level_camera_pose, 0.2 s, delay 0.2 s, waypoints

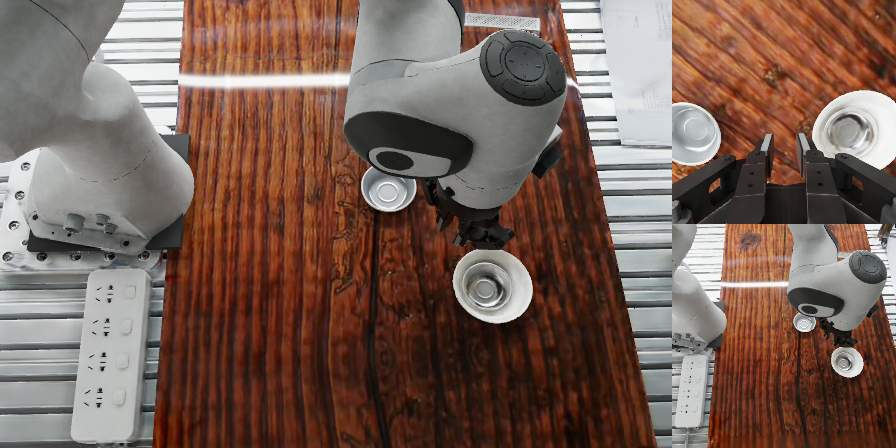R 139 726 288, 0 100 0, 66 -1 -75, 21. Camera 800, -1 93 37, 100 1 0
R535682322500600500566499425021

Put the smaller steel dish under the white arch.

R545682311500600500576500435016
